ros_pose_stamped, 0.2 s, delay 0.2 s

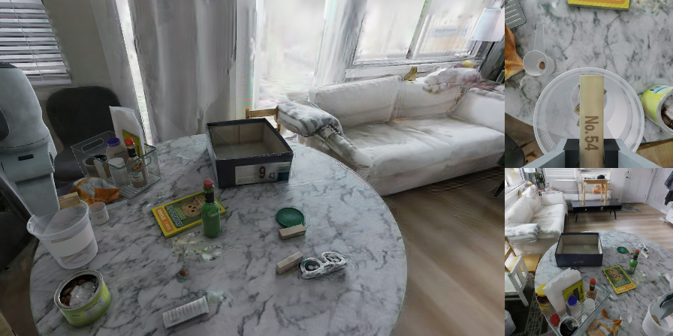R 319 74 180, -6 2 -100, -28 -96 0, 15. Camera 216 -516 568, 69 46 -56, 57 -82 3
pose: {position: {x: 0.3186, y: 0.0741, z: 0.1801}, orientation: {x: -0.990, y: 0.140, z: 0.029, w: 0.005}}
gripper: {position: 0.0152}

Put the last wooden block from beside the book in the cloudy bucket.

pose: {position: {x: 0.3084, y: 0.0781, z: 0.1297}, orientation: {x: -0.988, y: 0.153, z: 0.034, w: 0.007}}
gripper: {position: 0.0109}
